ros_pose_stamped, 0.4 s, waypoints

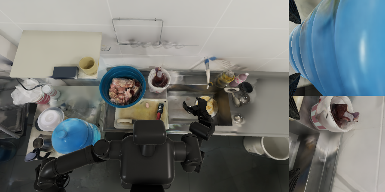R 375 -327 369, 78 23 -58, 29 -96 1, 95. L -51 574 208, 67 0 -75, 0 -100 1, 95. Camera 41 12 1506, 29 1 -96, 1 -100 0
right_pose: {position: {x: 0.3747, y: -0.3271, z: 0.3687}, orientation: {x: -0.880, y: -0.131, z: -0.453, w: 0.064}}
right_gripper: {position: 0.0946}
left_pose: {position: {x: -0.0514, y: 0.5740, z: 0.2082}, orientation: {x: 0.935, y: 0.002, z: 0.356, w: 0.002}}
left_gripper: {position: 0.0946}

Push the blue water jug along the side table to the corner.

left_pose: {position: {x: 0.0086, y: 0.5740, z: 0.2150}, orientation: {x: 0.917, y: -0.010, z: 0.400, w: 0.003}}
